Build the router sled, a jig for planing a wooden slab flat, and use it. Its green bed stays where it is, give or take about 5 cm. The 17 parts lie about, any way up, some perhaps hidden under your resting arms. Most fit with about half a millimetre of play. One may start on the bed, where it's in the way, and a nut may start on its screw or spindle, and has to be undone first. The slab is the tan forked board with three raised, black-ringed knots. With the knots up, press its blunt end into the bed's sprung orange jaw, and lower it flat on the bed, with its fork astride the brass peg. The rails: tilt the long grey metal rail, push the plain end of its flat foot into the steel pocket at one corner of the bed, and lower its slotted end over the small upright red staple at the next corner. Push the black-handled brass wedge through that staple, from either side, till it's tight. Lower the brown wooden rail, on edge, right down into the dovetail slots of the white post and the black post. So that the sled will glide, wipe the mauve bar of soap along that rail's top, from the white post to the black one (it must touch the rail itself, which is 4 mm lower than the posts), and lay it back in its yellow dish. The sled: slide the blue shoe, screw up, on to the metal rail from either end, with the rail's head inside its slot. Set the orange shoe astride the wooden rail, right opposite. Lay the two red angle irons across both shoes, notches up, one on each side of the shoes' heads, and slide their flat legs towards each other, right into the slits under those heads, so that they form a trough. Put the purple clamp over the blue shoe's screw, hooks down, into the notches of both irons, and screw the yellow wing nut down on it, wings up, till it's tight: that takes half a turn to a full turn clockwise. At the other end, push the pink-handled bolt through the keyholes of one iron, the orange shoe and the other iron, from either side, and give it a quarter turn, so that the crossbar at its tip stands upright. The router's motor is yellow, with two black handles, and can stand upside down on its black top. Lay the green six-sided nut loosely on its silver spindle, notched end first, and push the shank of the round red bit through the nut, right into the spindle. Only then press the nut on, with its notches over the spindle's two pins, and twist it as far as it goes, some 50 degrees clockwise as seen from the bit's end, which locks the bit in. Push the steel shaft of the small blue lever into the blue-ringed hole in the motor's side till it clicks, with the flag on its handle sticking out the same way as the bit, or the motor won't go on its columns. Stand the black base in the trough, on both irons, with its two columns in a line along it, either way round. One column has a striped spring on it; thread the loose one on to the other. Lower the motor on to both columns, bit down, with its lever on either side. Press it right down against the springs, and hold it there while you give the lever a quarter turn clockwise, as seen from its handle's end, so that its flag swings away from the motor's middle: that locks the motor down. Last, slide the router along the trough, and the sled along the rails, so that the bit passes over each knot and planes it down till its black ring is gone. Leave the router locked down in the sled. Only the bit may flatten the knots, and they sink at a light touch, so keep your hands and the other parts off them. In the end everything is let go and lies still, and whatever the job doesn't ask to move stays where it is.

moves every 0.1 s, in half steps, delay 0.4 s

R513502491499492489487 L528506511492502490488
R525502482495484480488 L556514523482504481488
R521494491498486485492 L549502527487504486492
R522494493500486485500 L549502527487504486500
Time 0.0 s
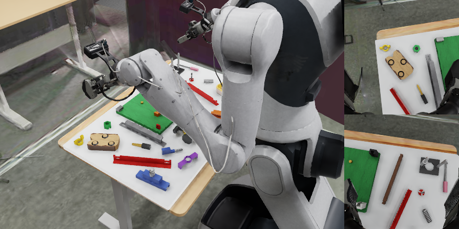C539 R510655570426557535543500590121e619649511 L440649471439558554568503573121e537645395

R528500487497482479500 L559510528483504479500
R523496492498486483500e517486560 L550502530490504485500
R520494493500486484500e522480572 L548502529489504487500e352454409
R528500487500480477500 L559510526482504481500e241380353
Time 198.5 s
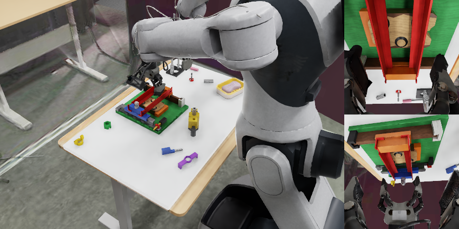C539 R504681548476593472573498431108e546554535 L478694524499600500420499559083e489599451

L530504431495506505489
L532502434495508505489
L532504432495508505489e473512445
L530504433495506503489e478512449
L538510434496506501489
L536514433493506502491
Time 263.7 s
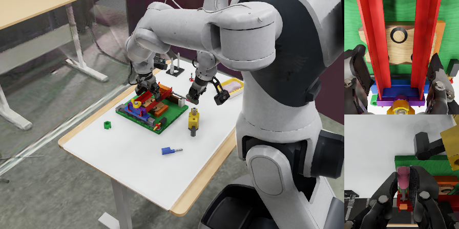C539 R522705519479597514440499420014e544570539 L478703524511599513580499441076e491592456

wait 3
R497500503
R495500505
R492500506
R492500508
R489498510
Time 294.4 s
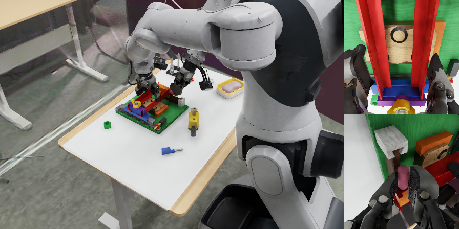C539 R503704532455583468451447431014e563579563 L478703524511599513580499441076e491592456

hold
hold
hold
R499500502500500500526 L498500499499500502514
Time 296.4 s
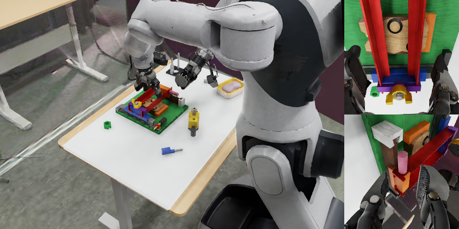C539 R509698536442566452461426446039e575583571 L478696522512599512580497440086e487585454

L490494506
L492494506
L492494506
L492494506
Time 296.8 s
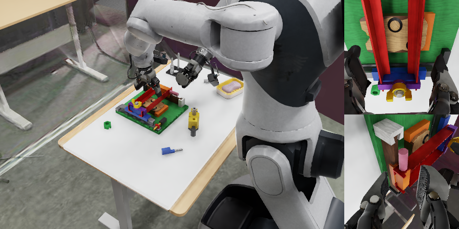C539 R509697537442566452461426446039e576582571 L478696522512599512580498440086e486584454

L493494504
L495496503
L498498501
L498498501
hold
R519484515498488501540 L486490492499510504494
R539468533497476505540 L476482481498522508494
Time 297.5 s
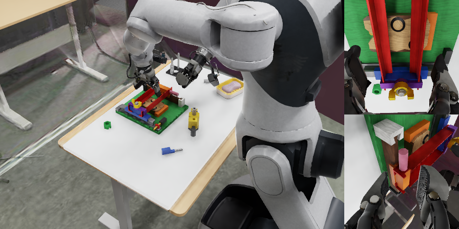C539 R509697537443566452461426446039e576581571 L477695523511599512580498440086e486584454

R535470548498478506540 L472482480497522510488
R537470547499478504538 L473482478497524510488
R542466546498474506527 L471480478497526510488
R534470544498480506513e543498516 L472482480496522507488
R534470544499480504500e549504517 L472482480496522507488
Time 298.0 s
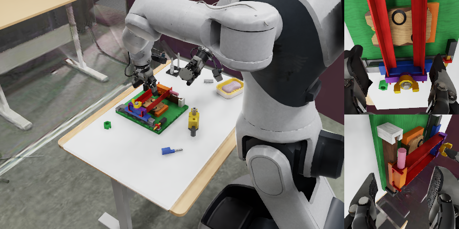C539 R514693539447563443469424443076e579580572 L474693521509599511574501433080e485581454

R536462543497476505500 L471480478497526510489
R530468543497480505500 L473482478497522510494
R512484526499492504500e531512508 L469486475497524510500
R499496510e533516509 L464490472497532512500
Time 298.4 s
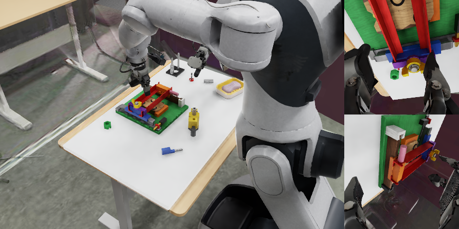C539 R523687547457561433482422440108e585578575 L469689517505600508561503421063e484577453

R496498501 L459502468495534511500
L461514469495534511500
L459520467495534513500
Re520512503 L462524465495534513500
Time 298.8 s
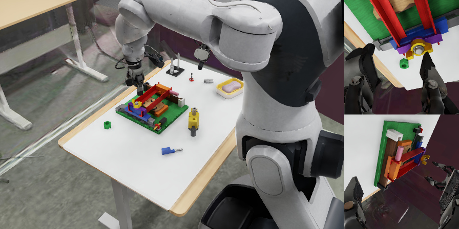C539 R529682552464559428491421440108e591579576 L464686513499600506545506411056e483572451

Re526516505 L464526466495534511500
L464526464495534511500
L462528463495536513500
L464528464495536513500
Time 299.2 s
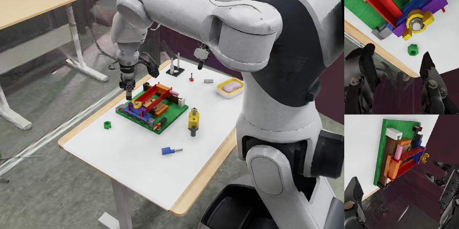C539 R528682552464559428491420440108e593580577 L455688508491599505520507402056e482571450

L464538464493534511500
Re518512503 L468544465493532511500
Re520514501 L477532475496520507500
L486528482497512503500
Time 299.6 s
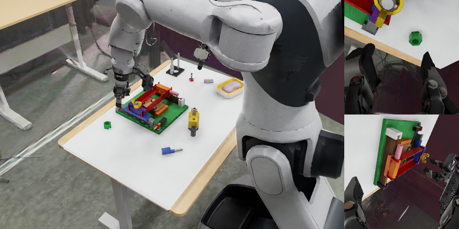C539 R528682552463558428491420440108e596582577 L447693503483598506494505400056e482572450

L487528488499512504500
L490532485497510503500
L492526490497508503500
L492520492499506504500
